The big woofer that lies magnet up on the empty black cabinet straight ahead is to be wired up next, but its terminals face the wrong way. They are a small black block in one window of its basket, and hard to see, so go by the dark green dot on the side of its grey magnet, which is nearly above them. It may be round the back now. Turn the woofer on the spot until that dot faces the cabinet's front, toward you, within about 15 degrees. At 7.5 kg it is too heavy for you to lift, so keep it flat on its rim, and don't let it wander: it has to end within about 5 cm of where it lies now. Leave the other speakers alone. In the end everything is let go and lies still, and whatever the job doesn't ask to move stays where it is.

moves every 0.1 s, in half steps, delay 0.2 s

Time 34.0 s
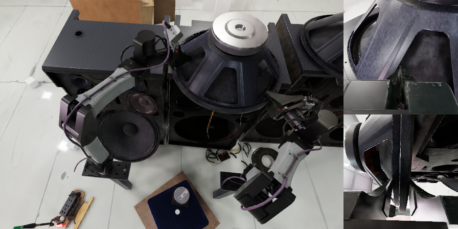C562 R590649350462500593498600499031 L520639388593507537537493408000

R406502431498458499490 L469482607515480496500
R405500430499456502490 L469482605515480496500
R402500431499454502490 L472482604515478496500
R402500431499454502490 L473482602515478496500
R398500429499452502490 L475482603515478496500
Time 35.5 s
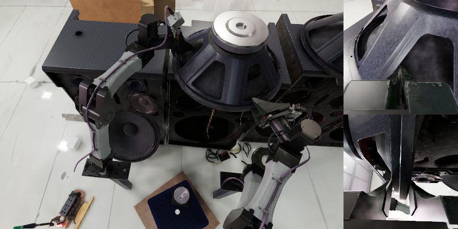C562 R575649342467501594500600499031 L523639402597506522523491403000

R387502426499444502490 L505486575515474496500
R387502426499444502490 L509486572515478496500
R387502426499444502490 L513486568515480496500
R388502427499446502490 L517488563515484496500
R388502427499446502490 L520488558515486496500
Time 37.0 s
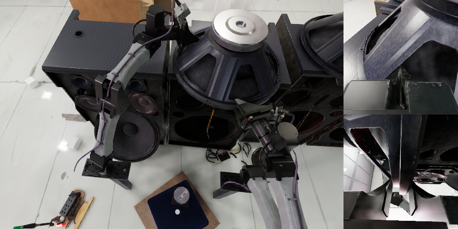C562 R559649341471501596499600499031 L529638414598506519520491402000

R414500429501442498490 L526490521515494496500
R418500429501440498490 L522492519515490496500
R420500430501440498490 L522492519516490494500
R420500430501440498490 L522492519516490494500
R420500430501440498490 L522492519516490494500
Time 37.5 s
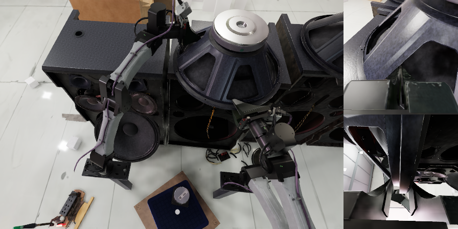C562 R557649340471501596499600499031 L531638415599506516516491402000

R420500430501440498490 L522492519516490494500
R420500430501440498490 L522492519516490494500
R420500430501440498490 L521492521516490494500
R438500447501456498540 L516492514516492494500
R459498466501470498540 L511492509516494494500
R485498484503488499540 L505492504516498494500
R531488519506520501519 L500492500513500495500
R531484519506520501515 L500492500511498496500
R525484514509516500507 L501492498508498497500
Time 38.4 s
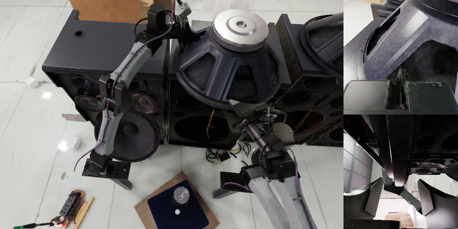C562 R553651338461504592500600496076 L531638415599504515515493401000

R541482501509514500500 L489492495507496499500
R561482491509512500500 L475492493504496500500
R574482483509510500500 L463490490
R555482472509498500500 L453486487
R535482468508486497500 L444476483
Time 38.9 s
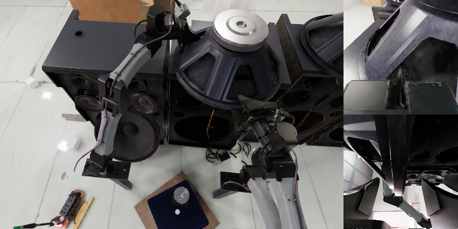C562 R564651341478504597499600495086 L530639415599502515515496401000

R528482467508482497500 L441466480507502499500
R533484471509482495500 L433458474507506499540
R530484478509482495500 L433456469507508499540
R516482483510480492500 L443460467504510500540
R505482485509482489500 L452466469504510500540
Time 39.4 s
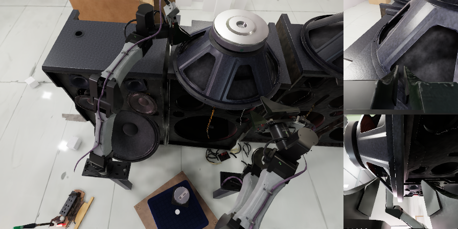C562 R582651339489504599495600495086 L519638418598502520520495402024

R498484486509486489500 L462472467502512501540
R500486487509490489500 L467478467502512501525
R501486489508492488500 L470478469499510502507
R504490491507494490500 L474476466499510502500
R503492493506496492500 L478476466499510502500
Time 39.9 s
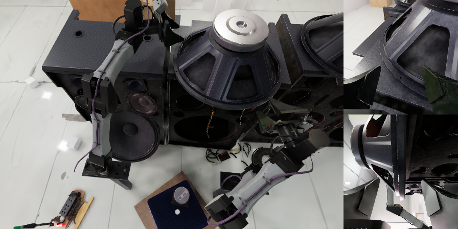C562 R587650338486502599495600497086 L510633419598501520520497402085

R503492493506498492500 L479476464499510502500
R503492495506498492500 L479474464499510502500
R504494495503498493500 L479472464499508502500
R504496495503498493500 L482472463499508502500
R502496496503498493500 L488472464499508502500
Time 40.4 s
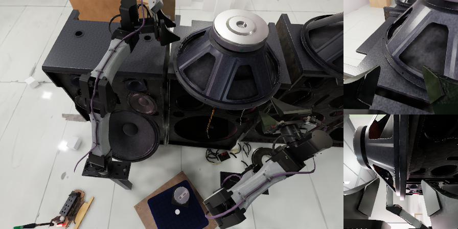C562 R589649338486501599496600498086 L505633419598501519519497402086

R498494495503496493500 L493474464499508502500
R495492496504496491500 L494478464499508502500
R495492496504496491500 L494476464499508502500
R494492495504496491500 L494476464499508502500
R494492495504496491500 L494476464499508502500
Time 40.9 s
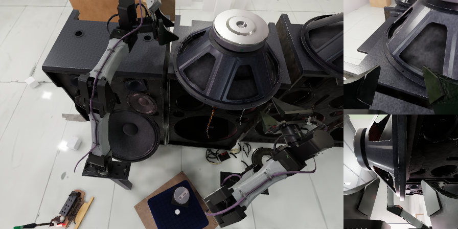C562 R590650338486502599495600497086 L505632419598501519519497402086

R495492496504498491500 L496476470500506500500
R497492497503498493500 L497484479
R497494497503500495500 L500498491
R498496499 L502512501
R498496499 L501518507
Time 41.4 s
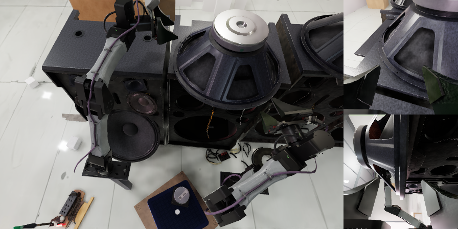C562 R589649337485501599497600498086 L504627414599500516516499401086

R498496499 L501518507
L501518507
L501516507
L501516507
L501514507
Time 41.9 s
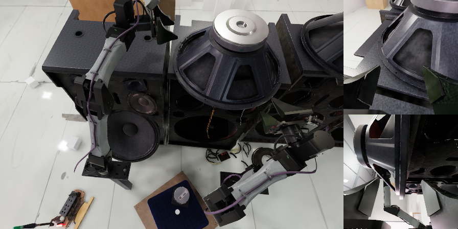C562 R589649337485501599498600499086 L504627414599501516516498401086

L501512507
L501510507
L501510507
L502510505
L502508505
L502506505
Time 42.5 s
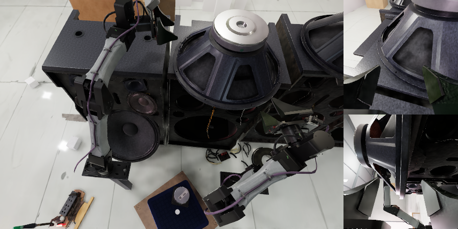C562 R589649337485501599499600499086 L504628414599501516516498401086

L502504505
L502504505
L502504505
L502504505
hold
L500496500
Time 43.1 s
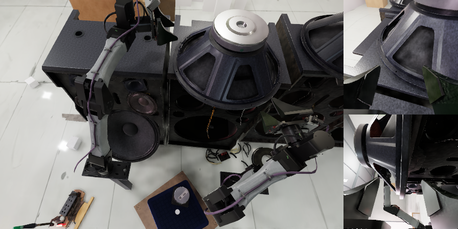C562 R589649337485501599499600499086 L504629414599501516516497401086

L500494500
L500494500
L500494500
L500494500
L500494500
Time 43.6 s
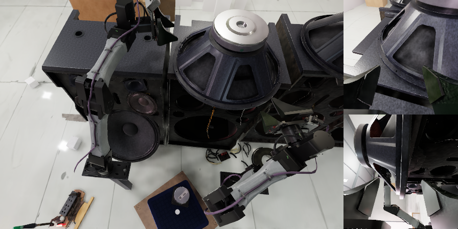C562 R589649337485501599499600499086 L504630415599502516516496401086

L500494500
L501494498
L501494498
L501494498
L499494497
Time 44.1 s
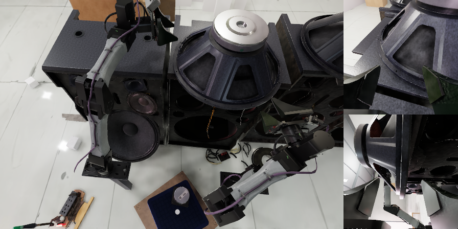C562 R589649337485501599499600499086 L504630415599502516516496401086

L499494497
L499494497
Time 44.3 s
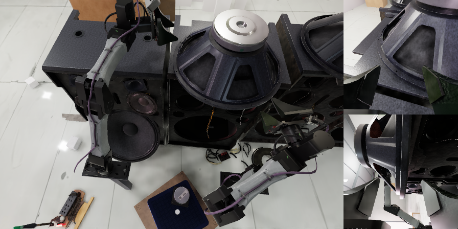C562 R589649337485501599499600499086 L504630415599501516516496401086

done
